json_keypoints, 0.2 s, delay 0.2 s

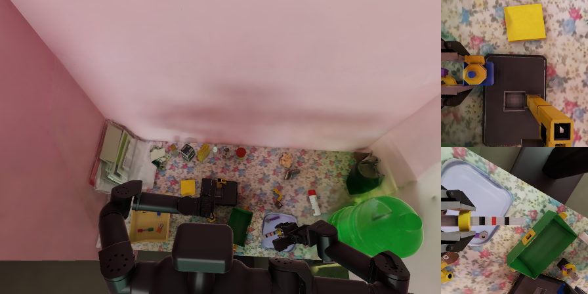R 209 -325 107, 15 35 -92, 87 40 29, 32. L 311 34 65, 17 1 -99, 1 -100 -1, 36. Camera 65 -43 1399, 40 2 -92, 6 -100 1
{"right": {"points": [190.9, -367.1, 217.8, 186.0, -335.4, 99.3, 231.2, -314.7, 114.4]}, "left": {"points": [291.0, 32.9, 183.7, 311.4, 6.3, 65.2, 310.7, 62.0, 65.6]}}

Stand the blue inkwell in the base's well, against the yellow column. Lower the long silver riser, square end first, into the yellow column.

{"right": {"points": [200.9, -354.2, 226.5, 219.8, -313.3, 114.8, 234.9, -303.0, 123.0]}, "left": {"points": [338.1, -10.5, 184.9, 359.4, -20.9, 66.8, 359.4, -0.9, 66.7]}}
